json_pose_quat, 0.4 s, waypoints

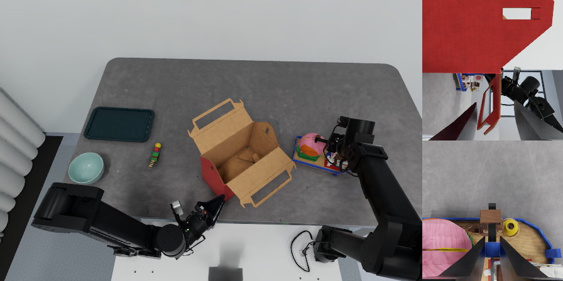R 326 -376 127, 63 -20 -75, -30 -95 0, 12. L 104 17 160, 72 -69 -2, 3 1 100, 33. Camera -137 34 872, 53 2 -85, 3 -100 -1
{"right": {"position": [0.326, -0.376, 0.127], "rotation": [0.054, 0.925, -0.142, 0.347], "gripper": 0.012}, "left": {"position": [0.104, 0.017, 0.160], "rotation": [0.648, 0.652, 0.288, 0.269], "gripper": 0.033}}

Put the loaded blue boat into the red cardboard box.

{"right": {"position": [0.325, -0.376, 0.123], "rotation": [0.055, 0.928, -0.140, 0.339], "gripper": 0.030}, "left": {"position": [0.122, -0.003, 0.167], "rotation": [0.649, 0.651, 0.286, 0.272], "gripper": 0.028}}
